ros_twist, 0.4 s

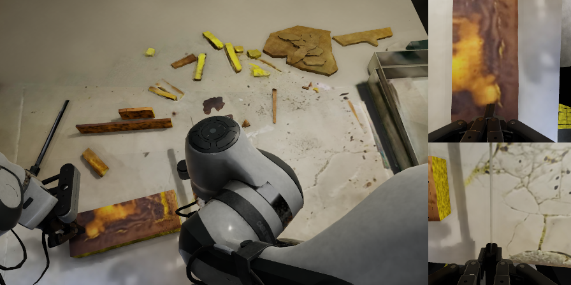R 253 -13 105, -16 -1 -99, 10 -99 -1, 17. L 308 322 75, -24 -19 -95, -96 -6 26, 0. Camera 147 21 772, 43 -8 -90, -19 -98 0

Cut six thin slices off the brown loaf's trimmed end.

right_twist: {linear: {x: -0.006, y: 0.144, z: -0.045}, angular: {x: 0.00, y: -0.05, z: 0.03}}
right_gripper: {position: 0.000}
left_twist: {linear: {x: 0.000, y: -0.001, z: -0.043}, angular: {x: 0.00, y: -0.01, z: 0.01}}
left_gripper: {position: 0.000}
